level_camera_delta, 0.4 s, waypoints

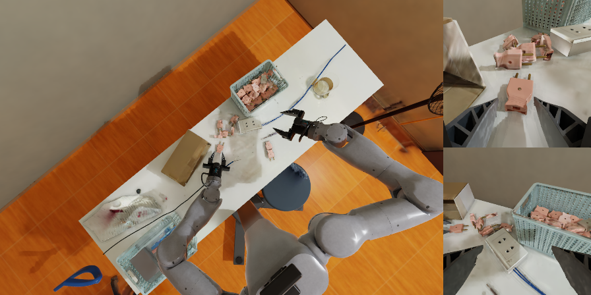R 276 926 178, -72 58 37, 47 2 88, 78. L -3 1111 30, 11 50 86, 99 0 -13, 40. Camera 1129, 1 100 6, 100 -1 0

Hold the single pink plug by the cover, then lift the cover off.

L500501502500500500493
